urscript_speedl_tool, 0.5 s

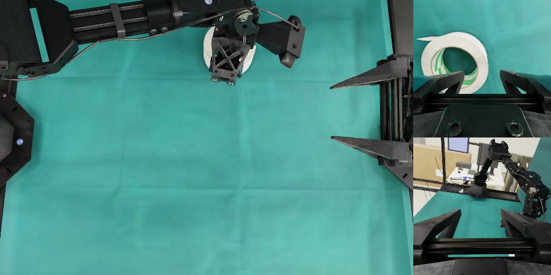R 194 485 135, -100 0 0, 0 -16 99, 65. L 55 693 304, 1 100 0, -22 1 -98, 52. Camera 773, 2 98 20, 100 -2 0

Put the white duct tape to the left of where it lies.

speedl(in_tool([0.000, 0.000, 0.000, 0.00, 0.00, 0.00]), a=5) # right
rq_move(0) # right
speedl(in_tool([0.001, -0.001, 0.069, 0.01, 0.00, -0.02]), a=5) # left
rq_move(50) # left
